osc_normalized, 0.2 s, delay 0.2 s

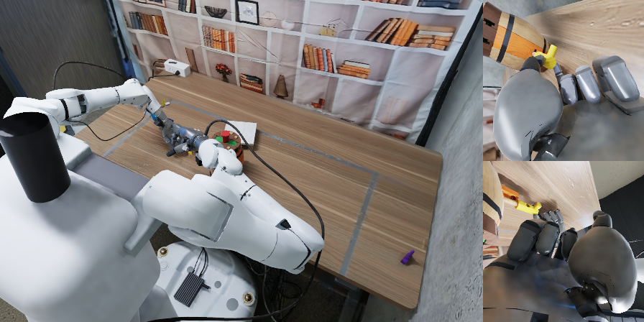R 362 144 171, -22 54 -81, -94 -34 3, 47, tips -66 -135 233, -63 -195 232, -28 -136 138, -7 -141 132, 7 -152 120. L 484 151 66, -46 -89 -1, 0 1 -100, 19, tips -62 152 219, -63 183 219, -32 148 125, -15 158 120, 5 162 111. Camera -231 -439 965, 60 31 -73, 46 -89 0

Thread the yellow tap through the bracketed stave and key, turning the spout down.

[0.000, 0.000, 0.000, 0.000, 0.000, 0.000, -0.06, 0.000, 0.000, 0.000, 0.000, 0.000, 0.000, 0.000, 0.000, 0.000, 0.000, 0.000, 0.000, 0.000, 0.000, 0.000, 0.004, -0.037, -0.001, 0.000, 0.000, 0.000, 1.00, 0.000, 0.000, 0.000, 0.000, 0.000, 0.000, 0.000, 0.000, 0.000, 0.000, 0.000, 0.000, 0.000, 0.000, 0.000]
